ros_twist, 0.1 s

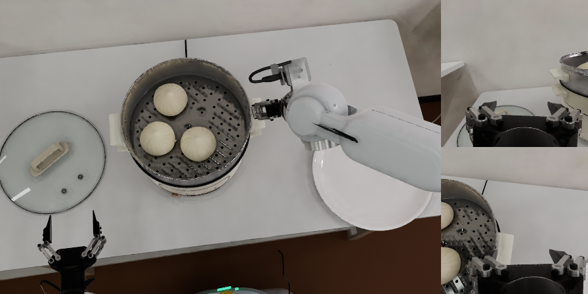R 600 -139 254, 44 8 -89, 18 -98 0, 90. L 396 324 201, 97 9 -22, 7 -99 -12, 90. Camera 188 18 1241, 31 -2 -95, -8 -100 0

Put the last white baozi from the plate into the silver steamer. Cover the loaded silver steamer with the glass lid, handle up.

right_twist: {linear: {x: -0.032, y: -0.135, z: -0.042}, angular: {x: -0.01, y: -0.08, z: -0.16}}
right_gripper: {position: 0.090}
left_twist: {linear: {x: 0.067, y: 0.055, z: -0.033}, angular: {x: 0.13, y: 0.35, z: -0.36}}
left_gripper: {position: 0.090}
